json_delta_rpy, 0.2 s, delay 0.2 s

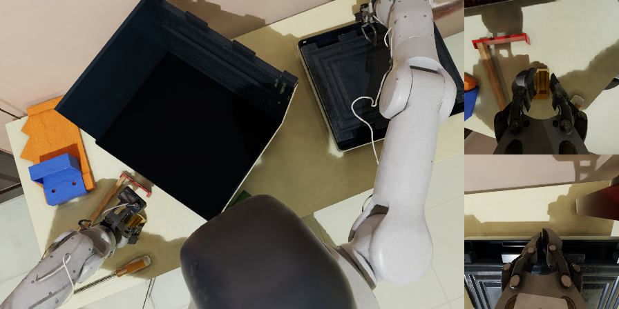R 520 -654 68, 44 -10 -89, -21 -98 0, 1. L 326 205 42, 13 -42 -90, -94 -33 2, 27. Camera 169 -7 1166, 16 -10 -98, -51 -86 0

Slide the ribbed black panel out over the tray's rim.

{"right": {"position": {"x": -13.5, "y": 2.8, "z": -0.5}}, "left": {"grip": 0.00}}
